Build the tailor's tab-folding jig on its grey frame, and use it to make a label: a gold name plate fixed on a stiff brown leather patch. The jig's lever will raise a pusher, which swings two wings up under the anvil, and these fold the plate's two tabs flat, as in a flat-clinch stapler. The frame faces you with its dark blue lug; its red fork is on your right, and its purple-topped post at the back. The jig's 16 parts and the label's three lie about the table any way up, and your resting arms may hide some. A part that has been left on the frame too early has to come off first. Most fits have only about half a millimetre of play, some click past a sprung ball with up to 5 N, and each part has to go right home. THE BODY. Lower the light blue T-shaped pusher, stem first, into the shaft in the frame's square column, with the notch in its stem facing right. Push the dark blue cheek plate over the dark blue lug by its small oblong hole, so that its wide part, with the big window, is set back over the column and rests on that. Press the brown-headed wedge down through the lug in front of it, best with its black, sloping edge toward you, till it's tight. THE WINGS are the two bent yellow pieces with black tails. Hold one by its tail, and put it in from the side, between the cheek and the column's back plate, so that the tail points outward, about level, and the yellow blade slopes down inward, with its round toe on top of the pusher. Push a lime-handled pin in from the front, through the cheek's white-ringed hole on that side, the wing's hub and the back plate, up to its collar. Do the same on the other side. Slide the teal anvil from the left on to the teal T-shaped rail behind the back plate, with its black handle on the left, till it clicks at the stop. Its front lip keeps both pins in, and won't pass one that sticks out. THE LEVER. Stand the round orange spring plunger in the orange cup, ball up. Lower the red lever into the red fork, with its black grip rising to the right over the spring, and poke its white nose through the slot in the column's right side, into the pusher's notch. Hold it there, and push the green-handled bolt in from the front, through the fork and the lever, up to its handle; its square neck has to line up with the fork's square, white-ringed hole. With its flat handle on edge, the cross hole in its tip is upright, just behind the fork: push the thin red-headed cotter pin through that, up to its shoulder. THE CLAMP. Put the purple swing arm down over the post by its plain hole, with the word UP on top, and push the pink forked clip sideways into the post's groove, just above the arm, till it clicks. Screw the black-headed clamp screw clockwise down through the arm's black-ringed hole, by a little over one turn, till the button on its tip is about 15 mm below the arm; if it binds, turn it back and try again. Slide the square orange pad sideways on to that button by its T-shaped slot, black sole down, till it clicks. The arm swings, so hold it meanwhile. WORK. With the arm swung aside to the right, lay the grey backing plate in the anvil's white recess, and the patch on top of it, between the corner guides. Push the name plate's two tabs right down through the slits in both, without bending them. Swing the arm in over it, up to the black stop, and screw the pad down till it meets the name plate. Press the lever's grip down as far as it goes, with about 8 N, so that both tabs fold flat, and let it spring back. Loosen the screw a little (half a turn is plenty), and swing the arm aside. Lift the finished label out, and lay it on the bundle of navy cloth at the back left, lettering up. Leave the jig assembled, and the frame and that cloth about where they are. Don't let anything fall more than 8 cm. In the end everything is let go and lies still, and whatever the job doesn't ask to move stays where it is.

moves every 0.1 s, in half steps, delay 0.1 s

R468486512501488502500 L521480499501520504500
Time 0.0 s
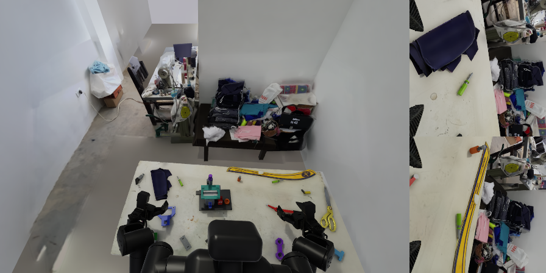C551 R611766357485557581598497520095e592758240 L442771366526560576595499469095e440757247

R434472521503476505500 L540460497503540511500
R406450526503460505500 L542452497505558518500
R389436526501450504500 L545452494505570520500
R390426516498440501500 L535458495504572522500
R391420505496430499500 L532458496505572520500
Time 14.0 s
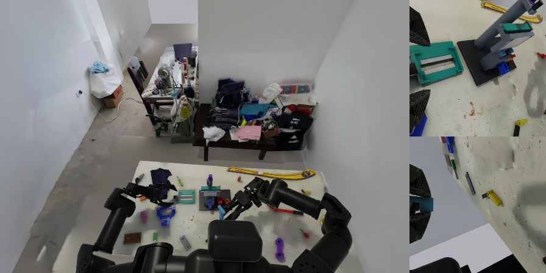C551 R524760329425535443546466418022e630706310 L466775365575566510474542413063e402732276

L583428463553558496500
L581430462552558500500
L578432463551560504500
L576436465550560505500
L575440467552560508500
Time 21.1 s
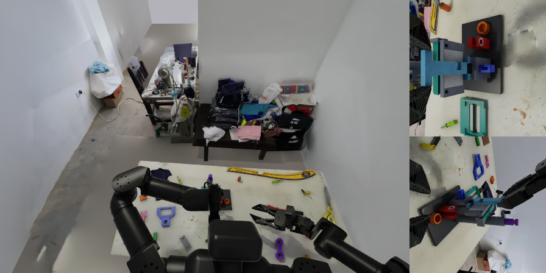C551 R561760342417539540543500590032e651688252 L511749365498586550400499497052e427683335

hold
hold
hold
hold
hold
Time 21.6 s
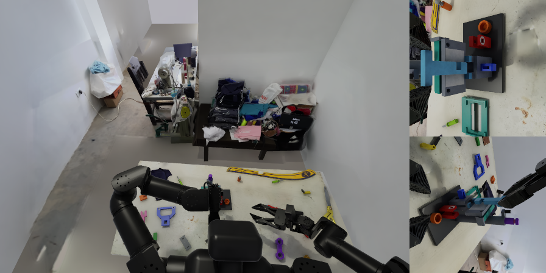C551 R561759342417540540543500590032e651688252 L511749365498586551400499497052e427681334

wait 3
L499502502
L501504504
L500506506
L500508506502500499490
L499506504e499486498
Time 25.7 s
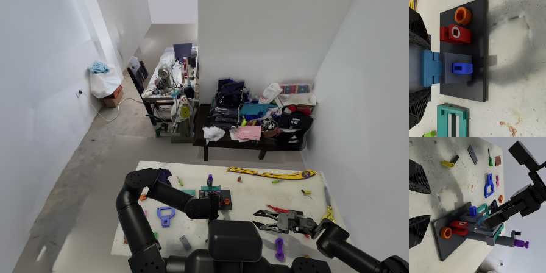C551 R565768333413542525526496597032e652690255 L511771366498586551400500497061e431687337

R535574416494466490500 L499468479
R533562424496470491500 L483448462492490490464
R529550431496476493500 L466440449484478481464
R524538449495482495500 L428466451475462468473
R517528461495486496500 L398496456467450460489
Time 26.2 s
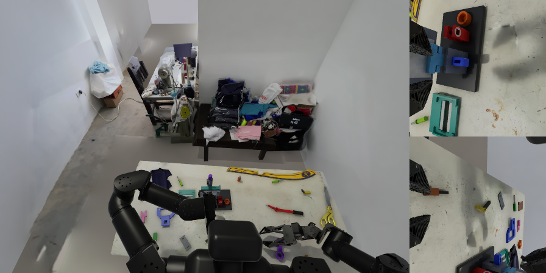C551 R573782313413549500498498600032e652692259 L505762357501590543402509485032e421686329

R508514479496494499500 L381518465460442458500
R502506492 L384520477462444456500
R501504496 L382520491464442457500
R501504496 L380522498462440458500
R501502496 L379522510462440458500
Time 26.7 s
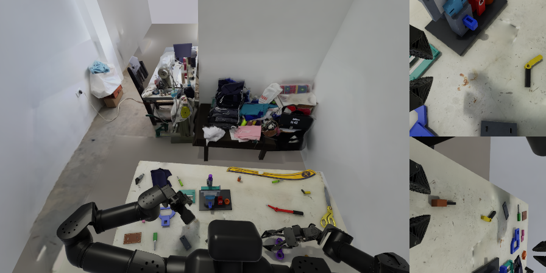C551 R575785310414550495494500600032e652693260 L477767349525596514430528435026e392692292

R499502498 L379524517462440458500
L381530519462442458500
L383534520462442458500
L394546523462446463500e499494502
L408558525466452466500e502498530
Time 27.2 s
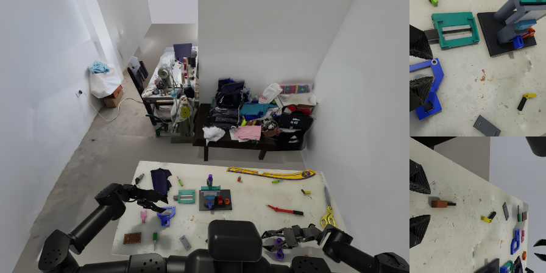C551 R575785310414550495494500600032e652693260 L449773352558581503483516403026e388693272

L440560515473466476500
L463556506481474485500
L489528501490488491500
L494512498
hold
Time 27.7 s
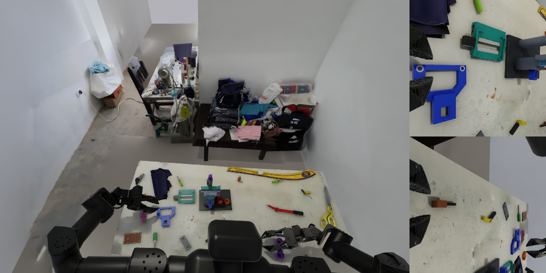C551 R575785310414550495494500600032e652693260 L439784355570571506508500400026e389694278

hold
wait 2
R482512497 L516516500
R464524496499504498500 L531530500
R453524491 L538538498
R453520491 L536538497
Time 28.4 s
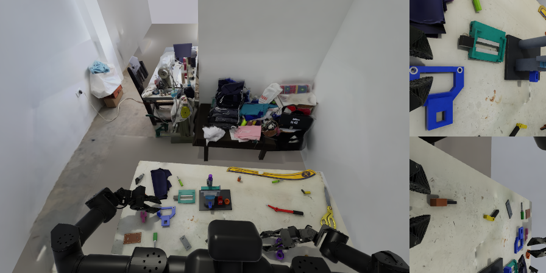C551 R571788310414551497496500600032e652694262 L442787356571571506509500400026e389695280

R466514495 L526528497
R477508494 L516518496
R486506496 L509510498
R490502497 L505508497
R496500499499498502469 L503504497499500502473
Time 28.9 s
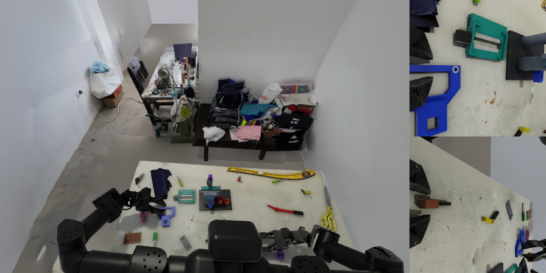C551 R565792309414551496496501600032e651697265 L447792356571571506508500400026e390696284

R496500499499498502469 L502502499499500502473
R498500499500500500478 L502500501500500500483
R500500500500500500488 L499500502502500501491
R500500500500500500488 L499500502502500501491
R500500500500500500488 L500500500500500500491
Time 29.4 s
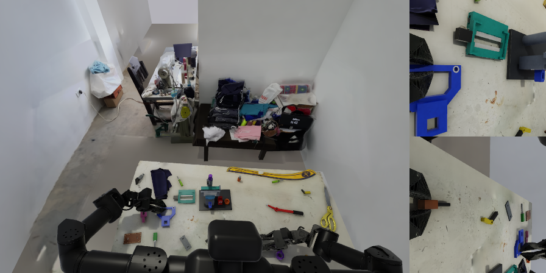C551 R564792309414550496495501600014e651697265 L448793356570571505508499400010e390696283

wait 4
R499472502500502500490 L504470499502500501491
R500444506502504501490 L509440496506500502491
R500420546507522506490 L544416491524498504491
R502414577506540508490 L574410481535496508491
R507416589506544510490 L601410474548502507491
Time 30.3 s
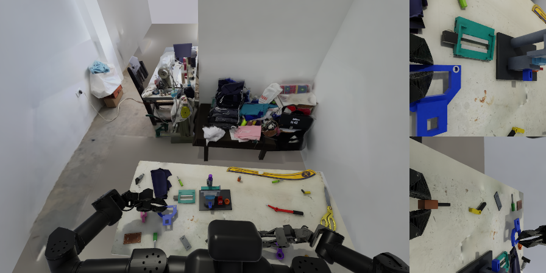C551 R564781314413548506507500600014e652692258 L452782354567573514511510401010e388693273

R508416593506542510490 L609416480557506511491
R510428584504536509490 L614428484561510511491
R509432573504530509490 L617434490568512508491e503478482
R506450554503522505490 L611452489567510506491e498486514
R504460538503514503490 L610464484565510505491
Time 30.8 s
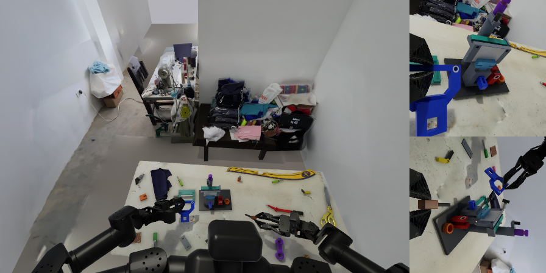C551 R566763335416541536540501592014e651687249 L478762354561559552503565424010e389689261

R501476521501506502490e499490502 L610476484565508503491
R500490508e500492506 L612482483565508499491
L604504470557510495491
L591520465554510494491
L561540467540512497491
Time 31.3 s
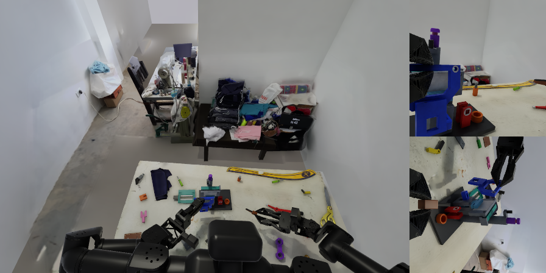C551 R566759338417540540544501590014e651686248 L503753355564516575499598480010e391702283

L543544470530514496491
L515530500517506498491e517536513
L504518516e504512499
L500502515
L498502506
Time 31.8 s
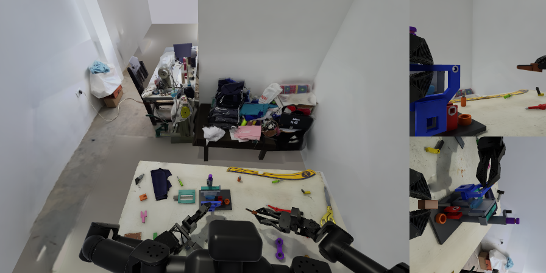C551 R566759339417540540544500590014e651686248 L511759353569500573501600499010e397715294

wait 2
L499502502
L499504504
L500502508
L501500513
L500498515
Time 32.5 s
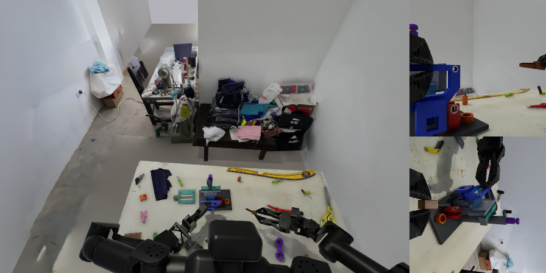C551 R566759339417540540544500590014e651686248 L510760354569501573500600499010e397715294

L500496515
L500496515
L500498516
L500498516
L499498518
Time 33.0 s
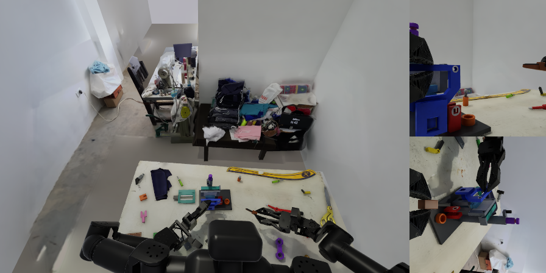C551 R566759339417540540544500590014e651686248 L511760356569501572501600498010e398715295

L499498520
L497498518
L497496518
L499496520
L498496522
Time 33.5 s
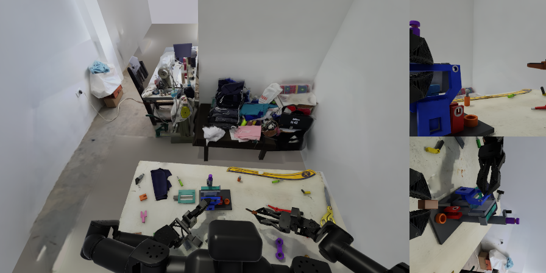C551 R566759339417540540544500590014e651686248 L510760359569501572501600498011e398714296

L499496518
L500496516
L498496514
L500500500500500500490
hold
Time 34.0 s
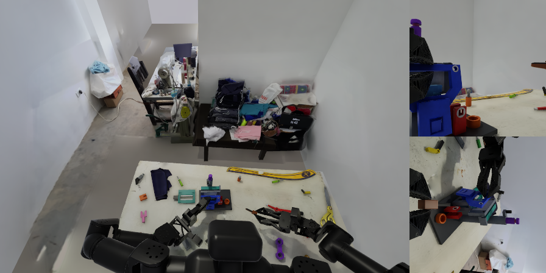C551 R566759339417540540544500590014e651686248 L511760361569501572501600498011e398714297

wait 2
L498498506
L499496512
L498494516504500501490
L497494518
L498494516
L498494516
L496494514
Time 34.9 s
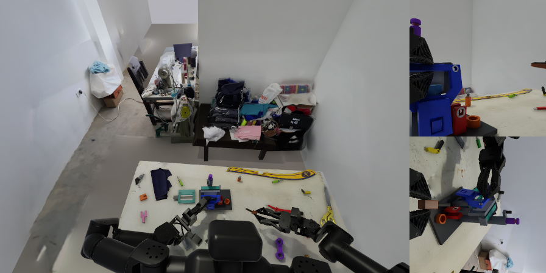C551 R566759339417540540544500590014e651686248 L511760361570501572501600498011e398714297

L496494514
L496494514
L496494514
L496494514
L496494514
L496494515
L497492518503496503490
L497492518
L496492515
L496492514
L496494514
L496492514
L496492514
L496494514
L494492513
L497494510
L498496506502500501490
L499498504
L500500500
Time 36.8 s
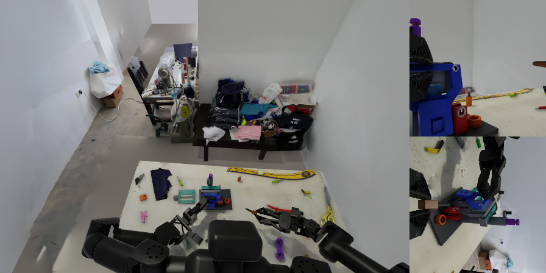C551 R566759339417540540544500590014e651686248 L511761362569501572500600498011e398714297

hold
hold
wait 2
L498496499
L499494498
L498492499
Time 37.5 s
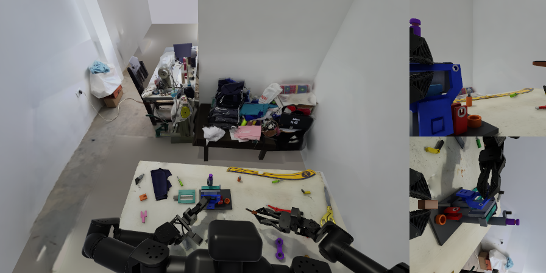C551 R566759339417540540544500590014e651686248 L511760362569501572500600498011e398714297

L498492501501498498490
L499494504
L498496506
L496494505
L494494507
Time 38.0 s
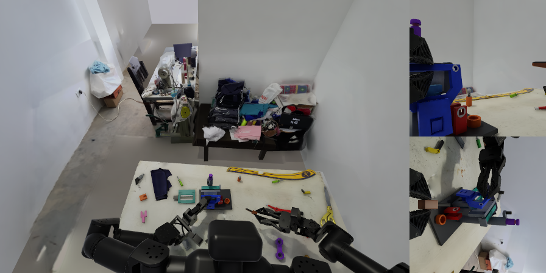C551 R566759339417540540544500590014e651686248 L511760362569501572500600498011e398714297

L496492507
L496490507
L499490510
L501490511
L501492511
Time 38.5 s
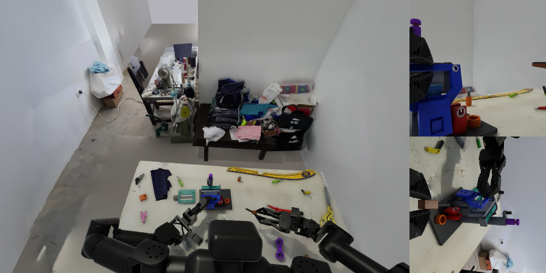C551 R566759339417540540544500590014e651686248 L511760362569502572500600497011e398714297

L501496511
L499496510
L495496511
L495494511
L497492512
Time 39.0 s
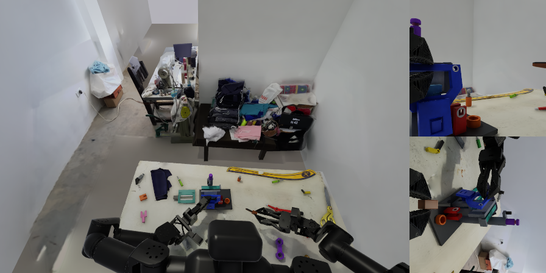C551 R566759339417540540544500590014e651686248 L511760362569501572501600498011e398714297

L496492514
L495492517
L495492517
L496492515
L496492515
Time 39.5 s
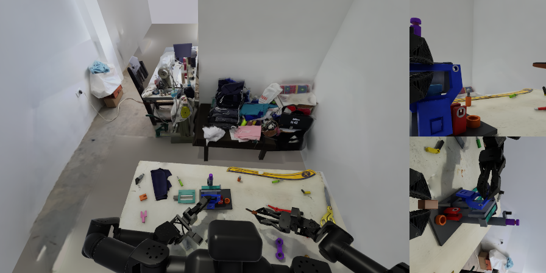C551 R566759339417540540544500590014e651686248 L511761362570501572501600497011e398714297

L496492515
L496492515
L496492514
L496492514
L496492514
L497494512
L497494510
L496496507
L497498503502500501490
L498498501
L498500499500500500490
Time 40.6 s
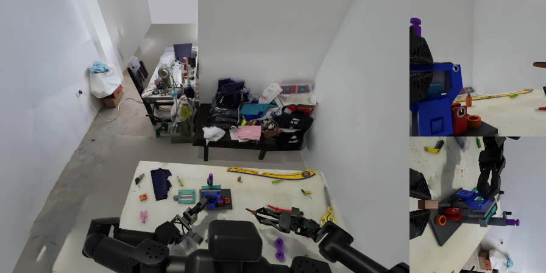C551 R566759339417540540544500590014e651686248 L511761362569501572501600498011e398714297

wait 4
L498496499
L499494496502498501490
L498494499
L497492503504498501490
L499494504
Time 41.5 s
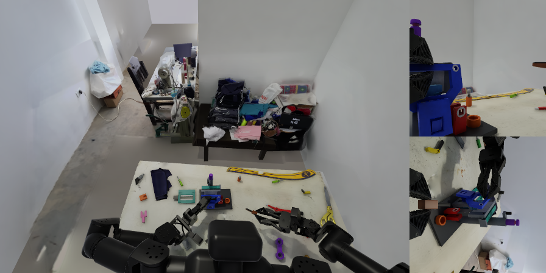C551 R566759339417540540544500590014e651686248 L511760362569501572500600498011e398714297

L498498506
L496496507
L494496507
L496492507
L497490510
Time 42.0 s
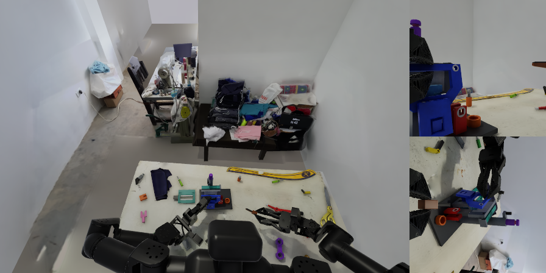C551 R566759339417540540544500590014e651686248 L511760362569501572500600498011e398714297

L499490510
L503490511
L503494511
L503496511
L497496510
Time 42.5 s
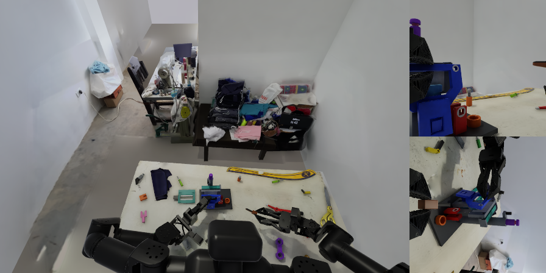C551 R566759339417540540544500590014e651686248 L511760362569502572500600498011e399714297

L500500500500500500490
hold
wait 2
L498496491
L498492483
L500494477502500499490
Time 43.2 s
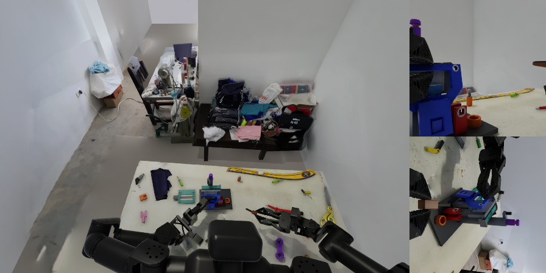C551 R566759339417540540544500590014e651686248 L511760361569502573500600498011e398715297

L502494476
L504496472
L504498472
L503500480
L502502484
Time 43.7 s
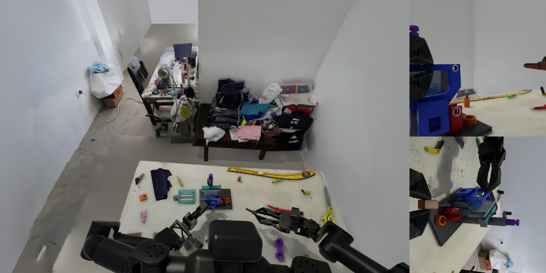C551 R566759339417540540544500590014e651686248 L511759356568500573500600500010e398715295

L504498485
L505498483
L502500484
L502502494
L501502502
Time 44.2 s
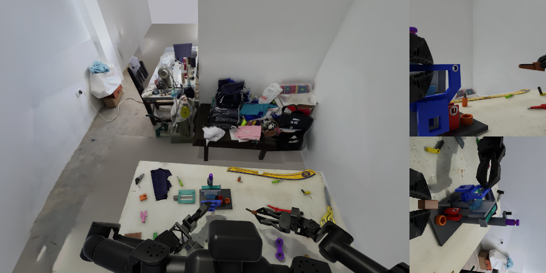C551 R566759339417540540544500590014e651686248 L511759354568500573500600500010e398716295

L503502503
hold
hold
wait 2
L503498505506500502491
L502498507511502505491
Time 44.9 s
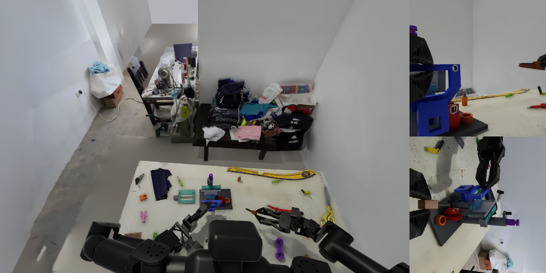C551 R566759339417540540544500590014e651686248 L511759354569500573500600500010e398716295

L502498509507502504491
L501502511
L501502513
L500500515
L501498511
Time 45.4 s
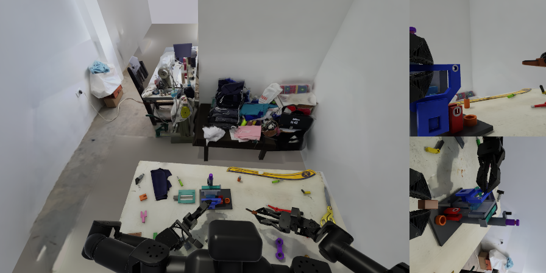C551 R566759339417540540544500590014e651686248 L511759357569499572498600504010e399716296

L501498511
L501498513
L500498515
L501498513
L501498511
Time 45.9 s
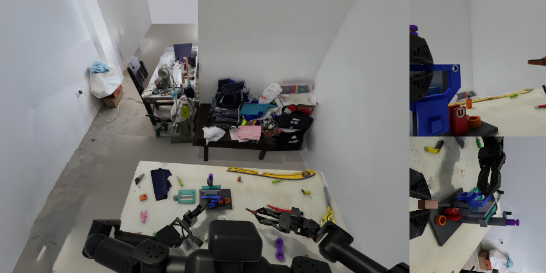C551 R566759339417540540544500590014e651686248 L511759360569499572498600504010e399715297

L501498511
L501498513
L500498515
L500500515
L501500511
